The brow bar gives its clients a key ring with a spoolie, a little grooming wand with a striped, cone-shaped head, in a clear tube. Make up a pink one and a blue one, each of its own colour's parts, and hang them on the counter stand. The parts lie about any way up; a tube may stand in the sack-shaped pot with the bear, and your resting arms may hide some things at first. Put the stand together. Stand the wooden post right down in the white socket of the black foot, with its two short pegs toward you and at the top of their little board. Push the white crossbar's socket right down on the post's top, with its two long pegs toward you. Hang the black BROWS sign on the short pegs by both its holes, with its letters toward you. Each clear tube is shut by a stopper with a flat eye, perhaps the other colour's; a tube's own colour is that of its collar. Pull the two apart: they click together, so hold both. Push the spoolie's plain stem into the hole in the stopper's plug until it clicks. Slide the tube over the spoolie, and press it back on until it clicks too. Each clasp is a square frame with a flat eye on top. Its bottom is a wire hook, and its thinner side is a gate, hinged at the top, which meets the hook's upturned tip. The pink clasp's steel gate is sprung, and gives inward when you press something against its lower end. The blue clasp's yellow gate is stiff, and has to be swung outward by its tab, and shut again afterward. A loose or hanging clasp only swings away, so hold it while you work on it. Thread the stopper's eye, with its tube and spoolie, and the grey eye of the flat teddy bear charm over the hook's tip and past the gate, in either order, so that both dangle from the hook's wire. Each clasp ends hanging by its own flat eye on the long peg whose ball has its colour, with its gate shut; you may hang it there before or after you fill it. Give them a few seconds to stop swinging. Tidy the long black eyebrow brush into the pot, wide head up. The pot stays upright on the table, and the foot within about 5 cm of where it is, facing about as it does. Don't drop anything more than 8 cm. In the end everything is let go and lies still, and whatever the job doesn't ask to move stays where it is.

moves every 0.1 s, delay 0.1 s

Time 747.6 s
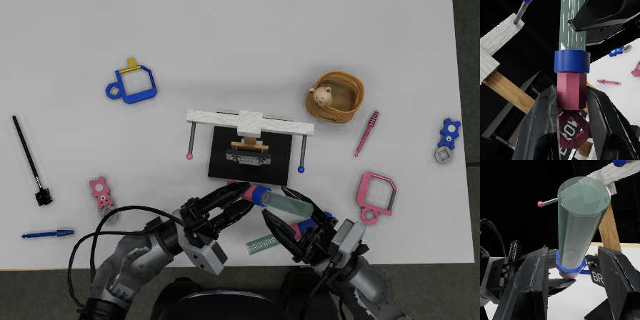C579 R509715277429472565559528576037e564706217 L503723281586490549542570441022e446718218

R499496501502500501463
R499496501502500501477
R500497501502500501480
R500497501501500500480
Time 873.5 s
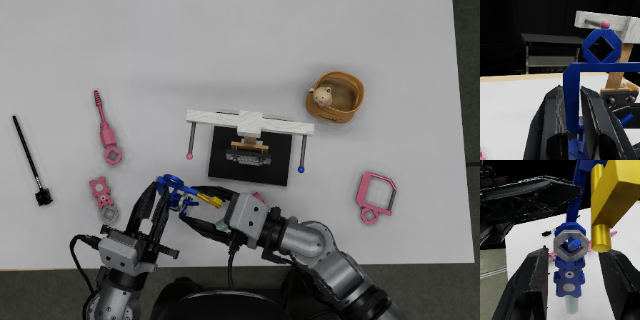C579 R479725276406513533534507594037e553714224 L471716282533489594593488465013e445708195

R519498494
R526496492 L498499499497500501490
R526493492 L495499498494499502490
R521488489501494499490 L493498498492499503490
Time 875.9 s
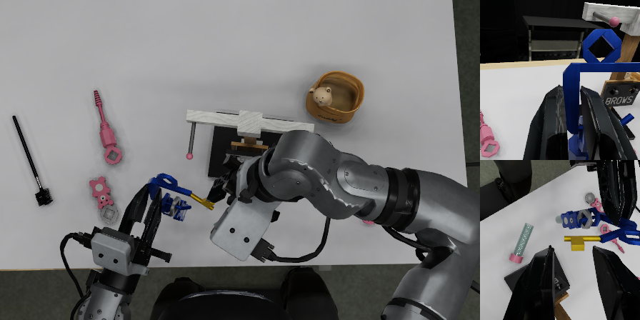C579 R491706273452587487420463548028e557678266 L469715281533501594594488468013e442704193

R499494508501502502500
R499493509502503502500
R500493510502503502500
R500494508502502501500
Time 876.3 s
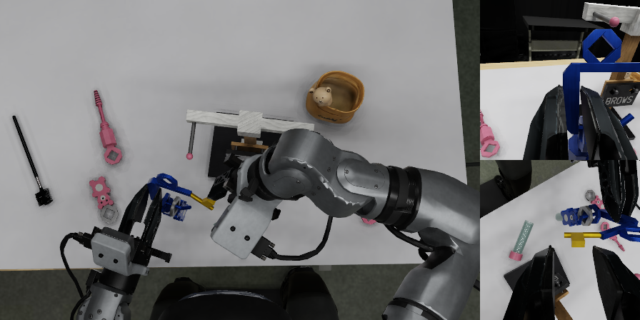C579 R491705274451586487421463549028e557676266 L469715281533501594594488468013e441704193

R500495505
R499497502
hold
hold
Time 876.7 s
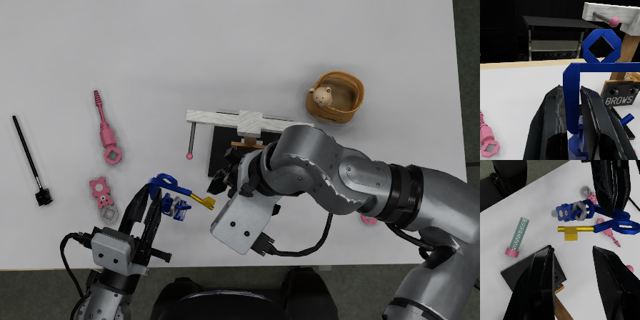C579 R491704275450586489422461549028e557676266 L469715281533501594594488468013e441704193

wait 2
R497505500499501501500
R494509499
R493512499
R495513499
R497510500
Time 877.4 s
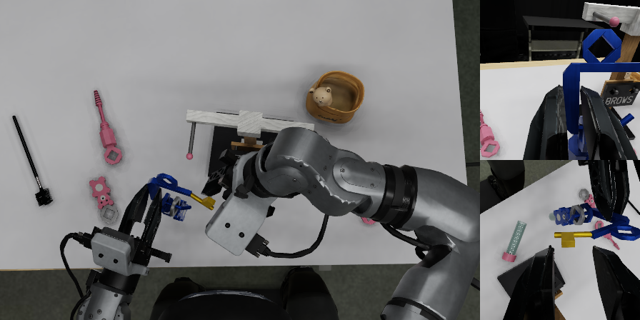C579 R488706275449585488422461549028e556677267 L469715281533501594594488468013e441704193

R498509500e499498501
R497510499e499498501
R497510498
R496509497
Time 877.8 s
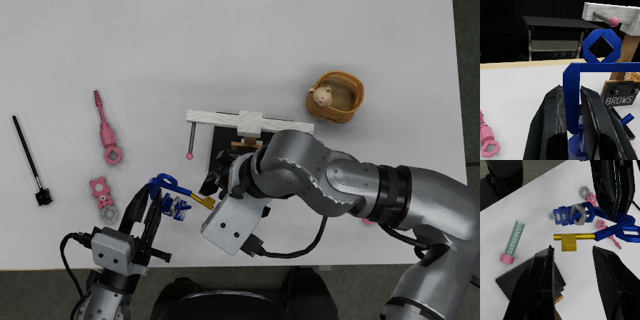C579 R488709275449586489423461550028e555677267 L469715281533501594594488468013e441704193

R497506499
R499504500
R500503500499500499471
R500503500499500500471
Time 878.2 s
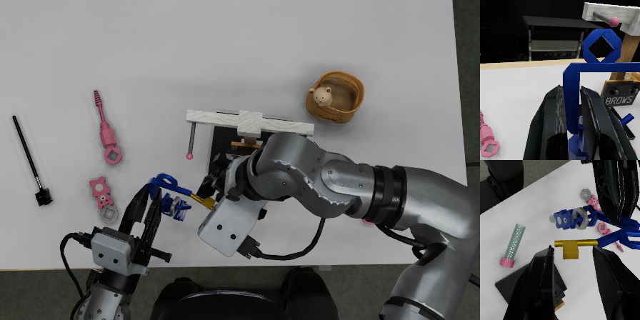C579 R487710275449585488423461550016e555678267 L469715281533501594594488468013e441704193

R500503500499500500484
R500502499500500500489
R500502499500500500489
R500501500500500500489
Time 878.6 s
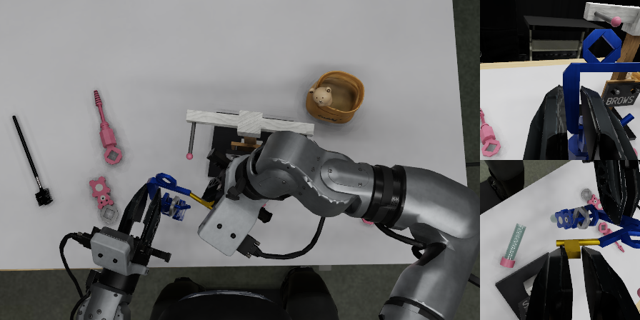C579 R487710275450585488423462550011e556679266 L469716281532502595594488468013e441704193

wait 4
R499502499502502507490
R498504499505505513490
R497503500508507518490 L501498500
R497501500509507518490 L501496500
R496501500509507519490 L501496500
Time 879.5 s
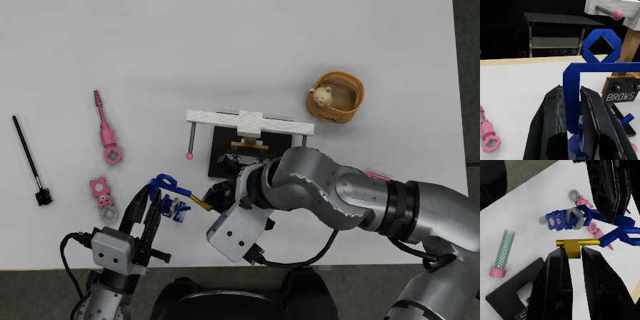C579 R486713274434575497435446553011e561683261 L468717281532504595594488468013e441704193

R496501500509507519490 L501496500
R496501501509507519490 L501497500
R496500501509507518490 L501497500
R496500501509507518490 L501497500
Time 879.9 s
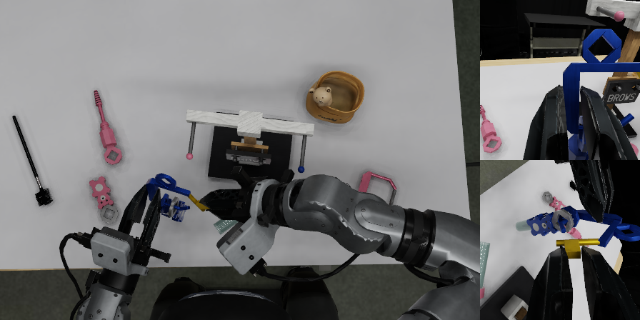C579 R485714274419558510455428552011e566689253 L468716281532503595594488469013e441704193

R496501501509507518490 L502498500
R495502500508507518490 L502500500
R496503501508507518490 L502501500
R495503501508507518490 L502501499
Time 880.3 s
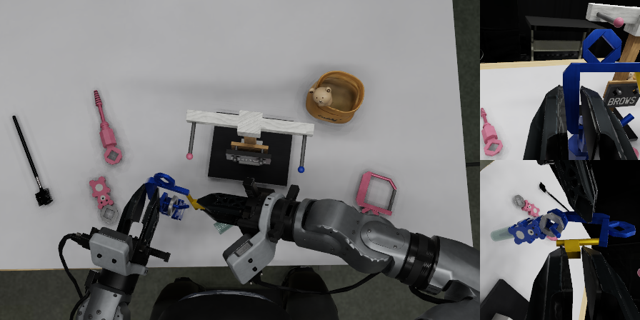C579 R484714274410537523477415547011e568694245 L468715281531501595594488469013e441704193

R495503500508507518490 L502502499
R495503500507507517490 L502502499
R496503500507508517490 L502503499
R497503500504505511490e493514488 L502504499
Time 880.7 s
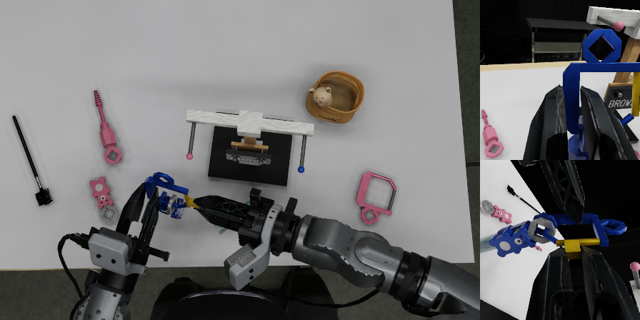C579 R482715275407513534502408540011e567699240 L468714281531500595595488469013e442704193

R499503500502502504490 L502504499
L503504499
L503504499
L503505499
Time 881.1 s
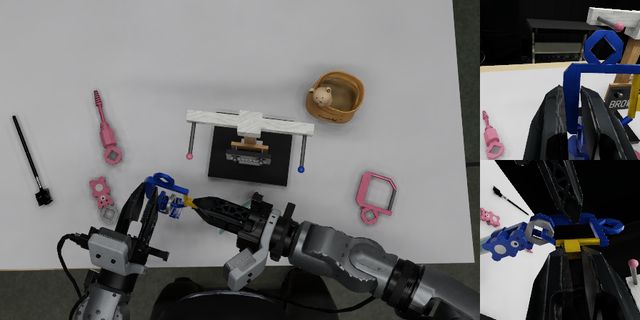C579 R482715275407508535506407537011e566702238 L468714281531500595595489469013e441704193

L503505499
L503504499
L503504499
R500501500 L502502499499501500514
R500500500500500500490 L500500500500500500512
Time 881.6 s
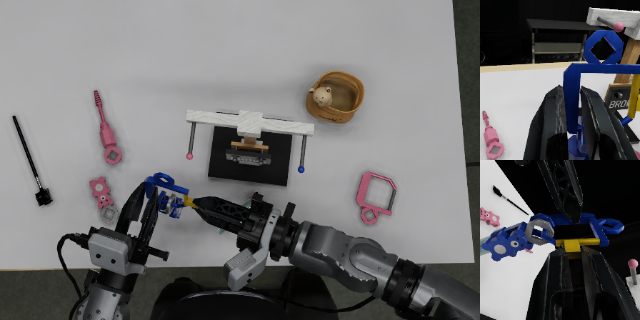C579 R482715275407508535506407537011e566702238 L468714281531500595594489469014e442704193

L500501500500500500509
L497506501497498501500
R499498498 L494509493496498501500
R499498498 L492510485496498501500
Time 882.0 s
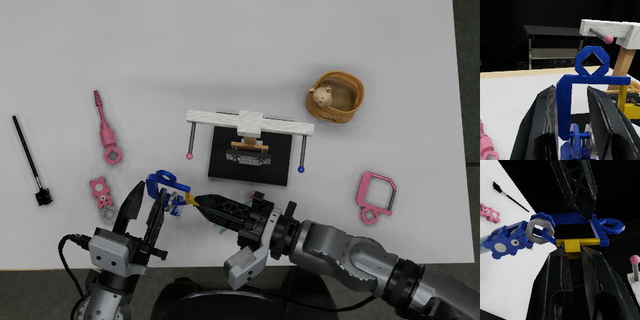C579 R482716276407510536505407537011e566701238 L469711281533495594594488467024e442703192

R505495498501498501490 L489512480495498502500
R512493498503496501490 L488512480496498502500
R524488498505494501490 L490512487496498503500
R532485499507493502490 L493512494496498502500
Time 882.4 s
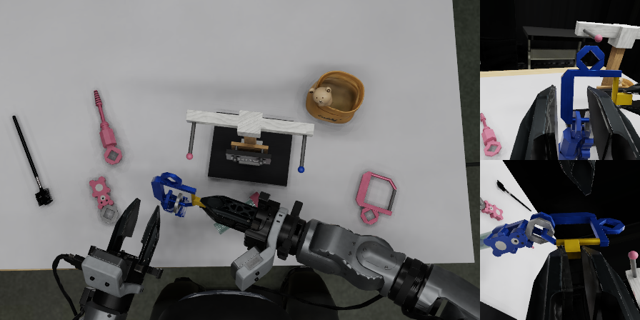C579 R488714275406509532502406533011e570696238 L467710274533494594593488467024e442699188

R537485501507493501490 L495513499495498502500
R537483501507492501490 L495515499494498502500
R538483501507493501490 L495516499493498502500
R539484502508493502490 L495516499494498502500
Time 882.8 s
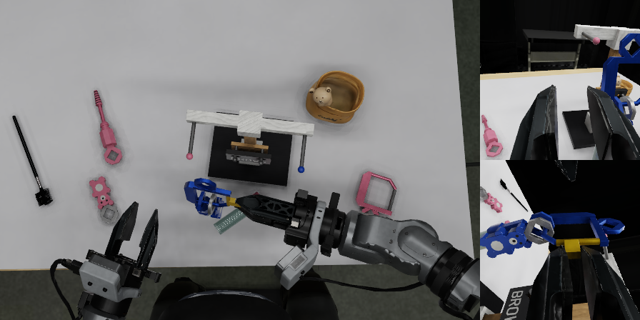C579 R500711275404508525499403526011e575688238 L467711274533494594594488467024e443699187

R539485502508493502490 L495513500495498502500
R541487503509494500490 L496508500497499501500
R543491504509497500490 L498504500
R543494506509499500490 L499502500
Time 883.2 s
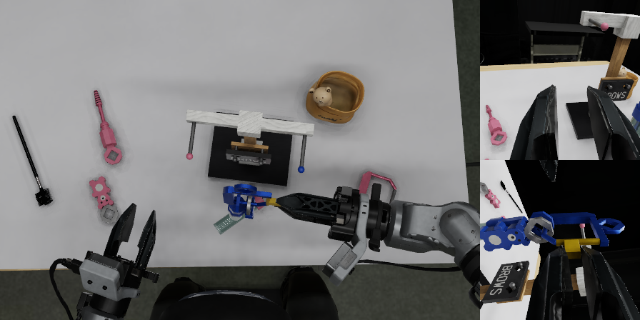C579 R513706274402505517498401516011e578681237 L466714274532499595594489468024e443699187

R538506509508506501490
R533518511508513502490
R523521511507515502490
R516517512506514502490
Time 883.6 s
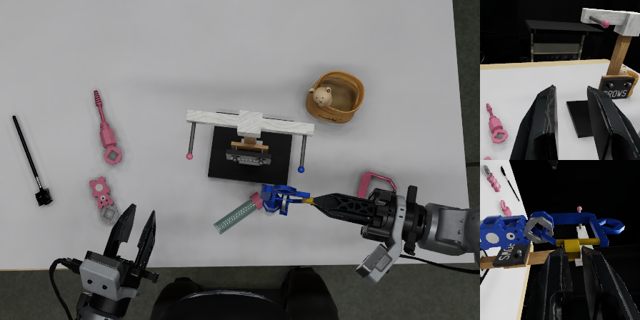C579 R522711275403500526502400508011e578681235 L466714274532499595594489468024e442699187

R510508510504509501490
R507503507502505500490
R506500505501503499490
R505500504
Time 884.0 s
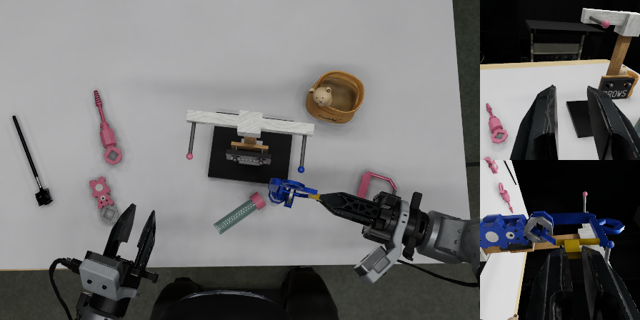C579 R524713277405499531503400505011e578684233 L466714274532499595594488468024e442699187

R505499504
R505499504
R504499504
R503499503
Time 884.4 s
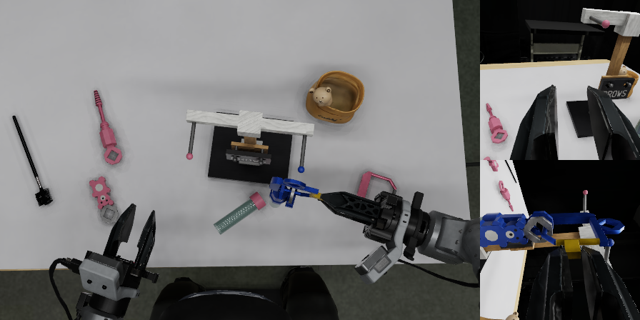C579 R525713277405499532503400505011e578683233 L466714274532499595594488468024e442699187

R502500502
hold
hold
hold
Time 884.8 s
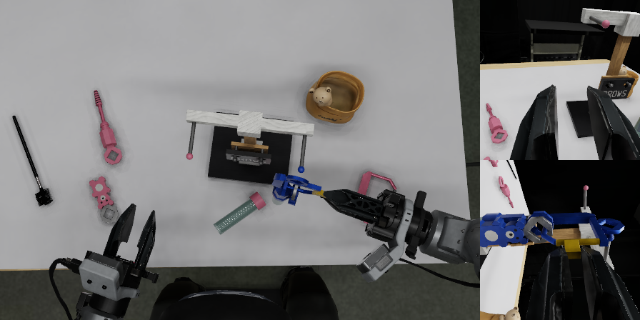C579 R525714278406499534502400505011e578683233 L466714274532499595594488468024e442699187

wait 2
R500499501501500500490
R501499501502501500490
R502499504
R502499507
R502500505
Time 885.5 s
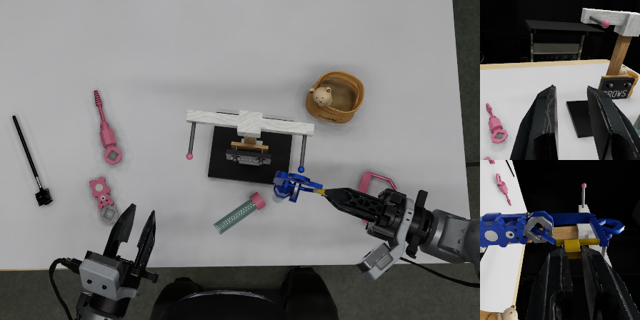C579 R526713279406499535503400503011e578683233 L466714274532499595594488468024e442699187

R501501505
R501501505
R501501504
R501502504
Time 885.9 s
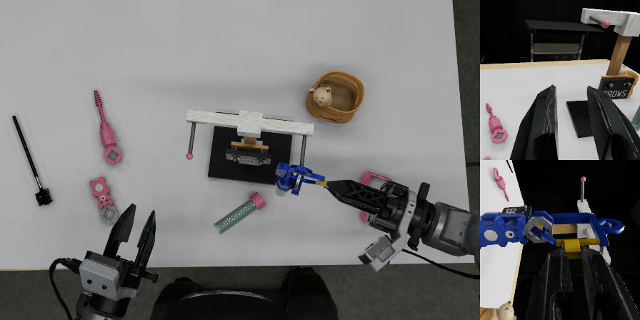C579 R526713281406498535503400503011e577684235 L466714274532499595594488468024e442699187

R501502505
R500501505
R500502505
R500502506
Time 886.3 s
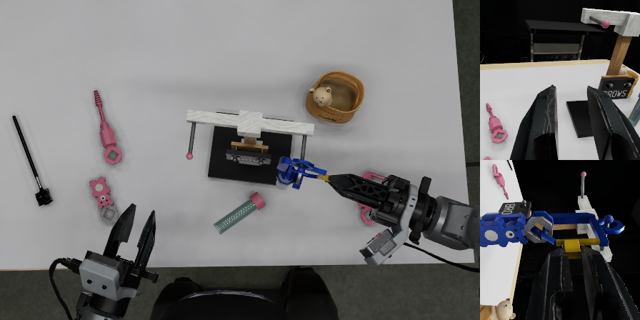C579 R527713284406498535503400503011e577685237 L466714274532499595594488468024e442699187

R500502505
R500502504
R500502505
R500501504
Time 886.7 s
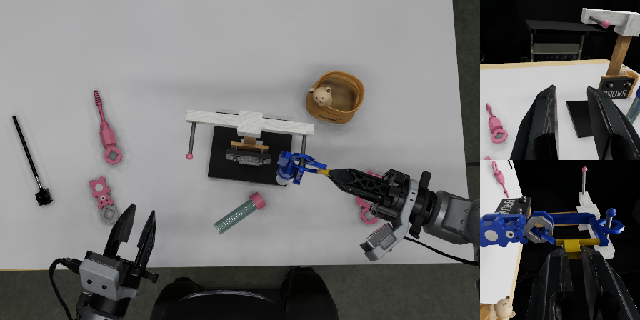C579 R527713285406498535503400503011e576685238 L466714274532499595594488468024e442699187

R500502502
hold
hold
hold
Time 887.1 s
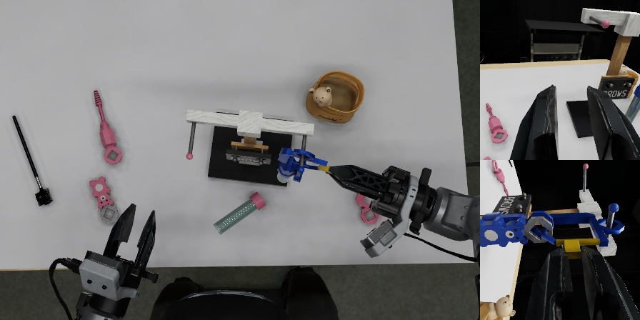C579 R527713286406499535503400503011e576686239 L466714274532499595594488468024e442699187

hold
hold
hold
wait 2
R501500500500500500514 L494508506494496501517
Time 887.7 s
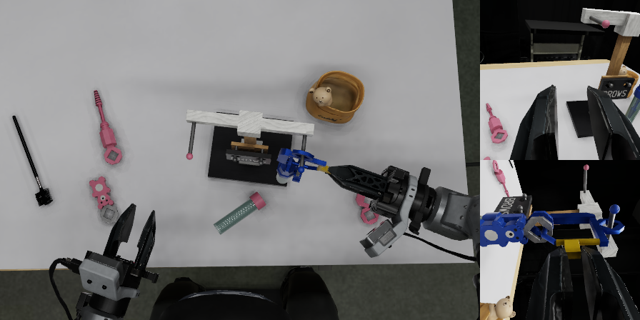C579 R527713286406499534502400503011e576686239 L466714274532499595594488468024e442699188

R501500501500501500512 L487515512489493501517
R501500501500501500509 L476528522479487501510
L469536529473483501500
R511501497 L465544532468480501500
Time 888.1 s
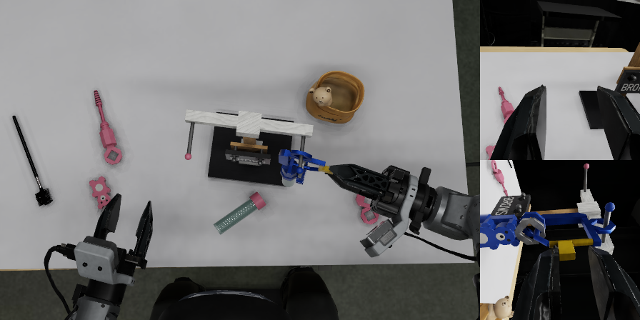C579 R527713286406498535503400503022e576685239 L459722281519518596598485484040e440702193

R520501493 L463547530466479502500
R528503490 L464548528465480502500
R530504488 L465549526464481502500
R521504491 L470548523462483501500
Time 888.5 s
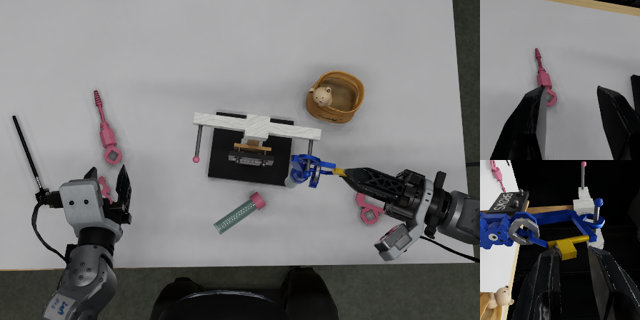C579 R534712284406496535505400501022e576684238 L447736294496553585598486513040e436710211

R512505495 L475545521461485500500
R505505497 L489538516460490498500
R503505498 L500533513459494496500e519493576
R502504498 L508524508466498495500e518487562
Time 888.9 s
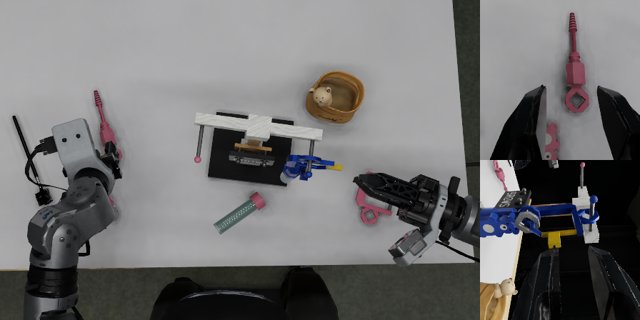C579 R536712283406496535504400502022e577684238 L443749303487586549595496531040e439711238

R502504498 L509518503472500495500
R502503499 L503510499484500497500
R502502499 L504504500493501498500
R501502499 L502499502
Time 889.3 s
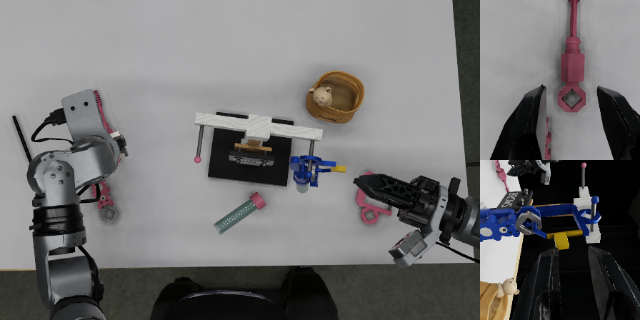C579 R537713283406497535504400502022e577683238 L444753302490595531595500533040e442709249

L503495505
L502495505
L502495505
L502495505
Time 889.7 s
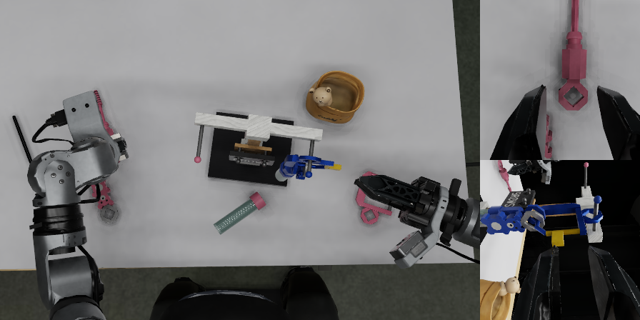C579 R537713282406498535503400503022e577683238 L444753303490595531595500532040e442708249

L502496504
L501498502
hold
hold
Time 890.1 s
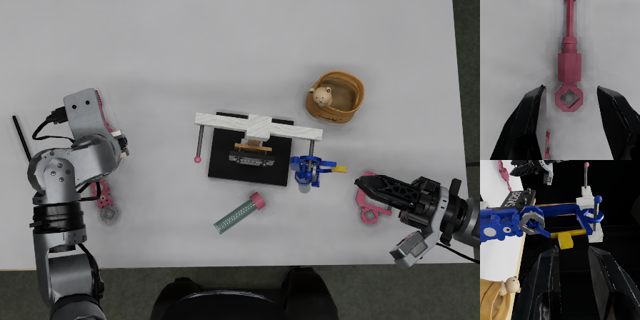C579 R537713282406498535503400503022e577683238 L444752303491594532595499532040e442708249

hold
hold
hold
hold
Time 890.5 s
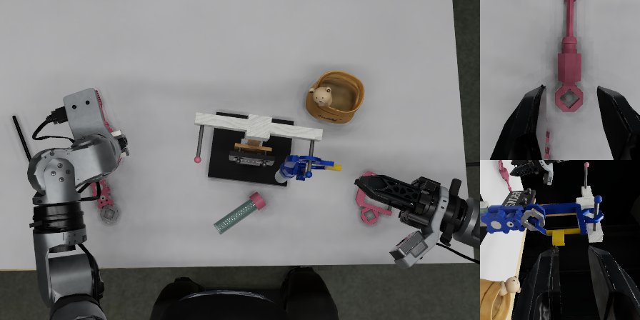C579 R537713282406498535503400503022e577683238 L444752303491594532595499532040e442708249

hold
hold
hold
hold
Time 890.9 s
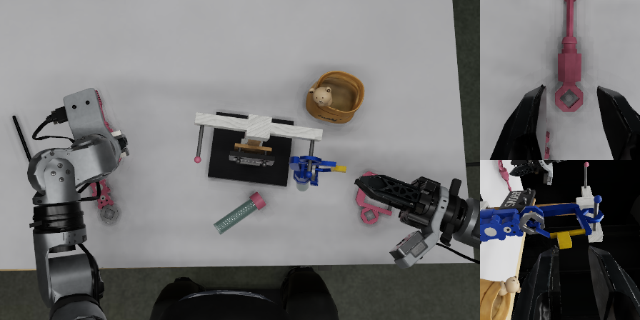C579 R537713282406498535503400503022e577683238 L444752303491594532595499532040e442708249

hold
hold
hold
hold
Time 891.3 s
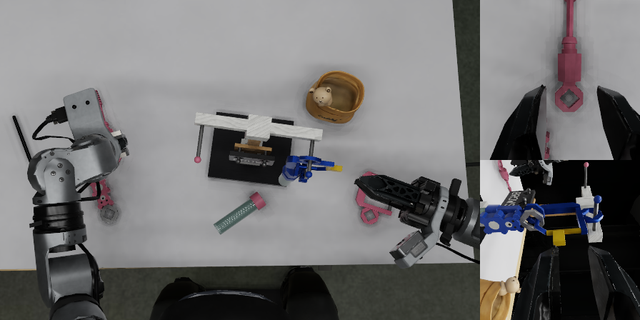C579 R537713282406498535503400503022e577683238 L444752303491594532595499532040e442708249

hold
hold
hold
hold
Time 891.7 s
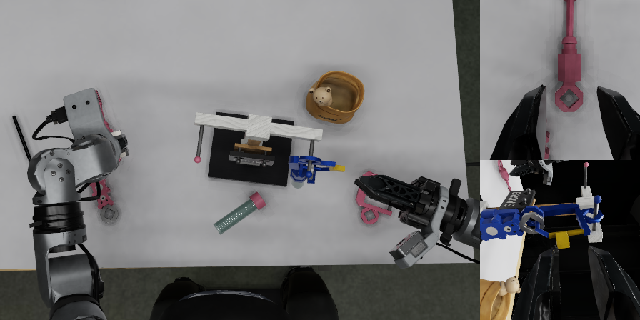C579 R537713282406498535503400503022e577683238 L444752303491594532595499532040e442708249

hold
hold
hold
hold
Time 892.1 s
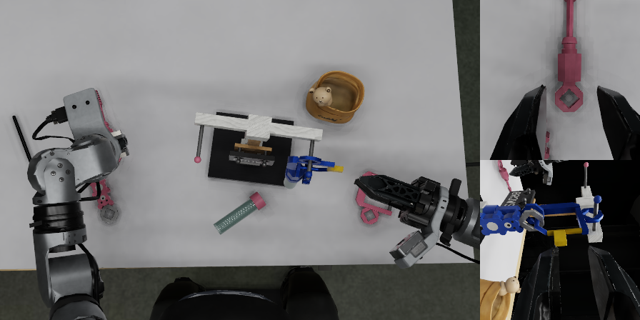C579 R537713282406498535503400503022e577683238 L444752303491594532595499532040e442708249

hold
hold
hold
hold
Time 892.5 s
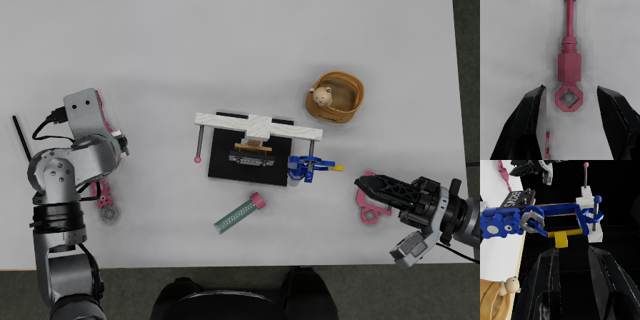C579 R537713282406498535503400503022e577683238 L444752303491594532595499532040e442708249

hold
hold
hold
hold
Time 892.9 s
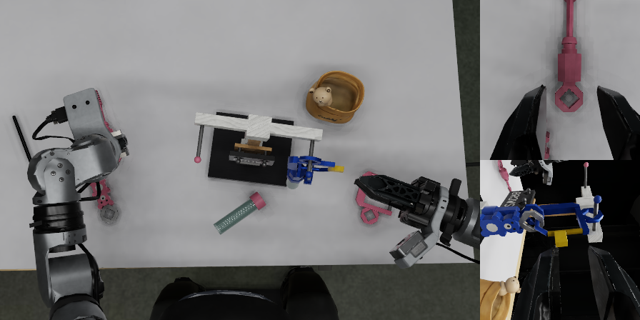C579 R537713282406498535503400503022e577683238 L444752303491594532595499532040e442708249

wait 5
L499506503
L499511505
L498515505
L498515503
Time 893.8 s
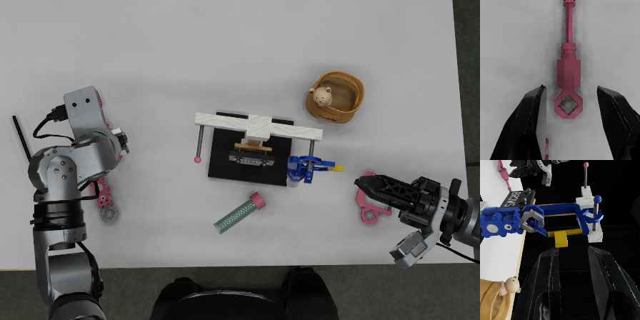C579 R537713282406498535503400503022e577683238 L444755305491594532595498532040e442707250

L498511502
L498509502
L499509501
L498509501
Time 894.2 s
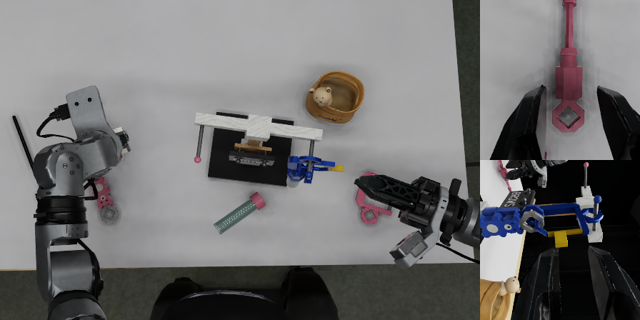C579 R537713282406498535503400503022e577683238 L444758306491594532595498532040e442707251

L498509501
L498508502
L499506501
L499504499
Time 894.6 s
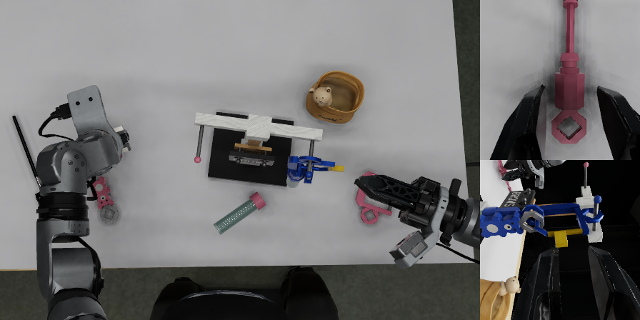C579 R537713282406498535503400503022e577683238 L444760307491594532595498532040e442706252

L499502499499500500460
L500501499499500500460
L499502499499500500474
L500502499500500500479
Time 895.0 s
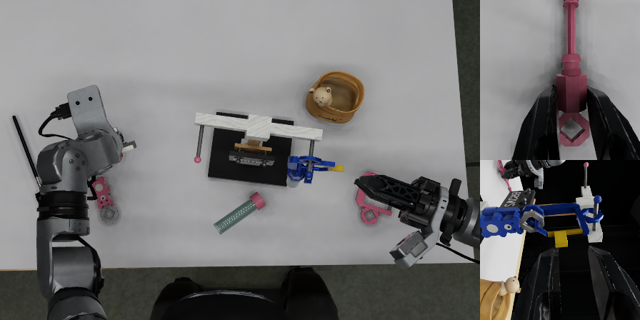C579 R537713282406498535503400503022e577683238 L444760307491594532595498532022e442706252

L500501499500500500479
L500501498500500500479
L500501498
hold
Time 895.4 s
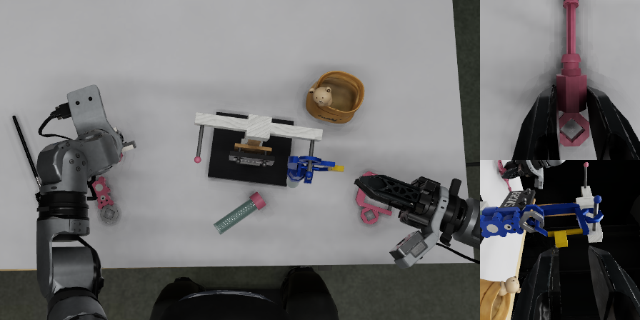C579 R537713282406498535503400503022e577683238 L444760307491594532595498532022e442706252

hold
hold
hold
R499498497500494498517 L500484499
R499496493500488496517 L500468500
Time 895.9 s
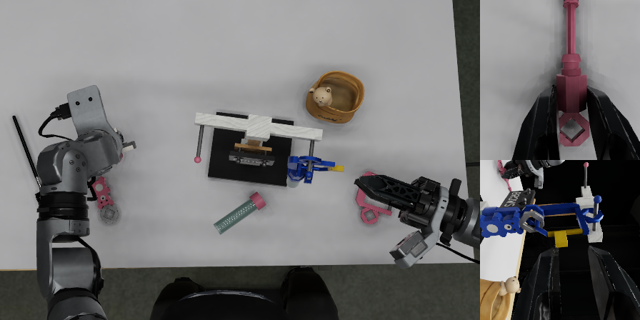C579 R537713282406498534503400502028e576683239 L443759306490594531595500532022e442706252

R498495485500478492510 L502470502
R498496480499471489500 L502482504
R491500479492478482500 L502492505
R485506480486487475500 L502494505
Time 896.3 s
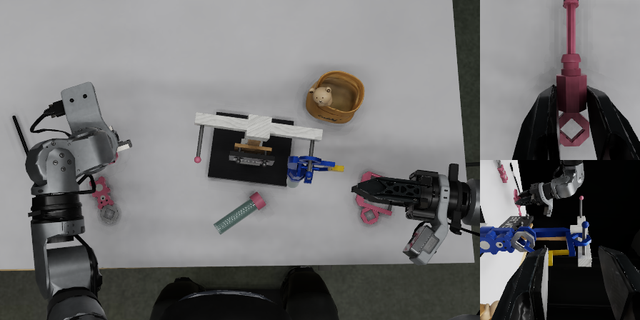C579 R535711277401515506485401503038e576677242 L443753306490595530595500532022e442706252

R478507485483502474500 L502495505
R473505493485511476500 L502495505
R472502499486519479500 L501496504
R471503503487522481500 L501497502
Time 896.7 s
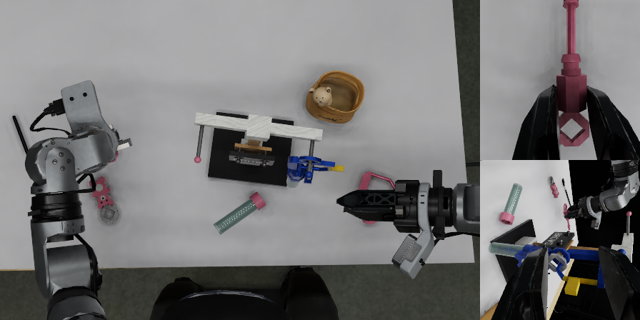C579 R529714274411545510458412520038e578670239 L443752306491594531595499532022e442706252

R472507502485524480500 L501499501
R473509501485524479500 L500499501
R474510500485524478500
R476511500486524478500
